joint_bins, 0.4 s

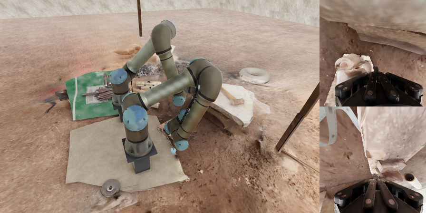R joints 83 -24 135 -240 -57 -15, 491 -11 -133, 57 48 -67, -42 87 26, 0. L joints 52 -47 116 -166 -86 114, 534 2 -132, 14 -2 -99, 47 -88 8, 0. Camera -105 -828 732, 29 74 -60, 93 -36 0

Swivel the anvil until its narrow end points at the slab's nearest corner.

129 126 128 131 129 128 0 129 127 129 128 128 128 0
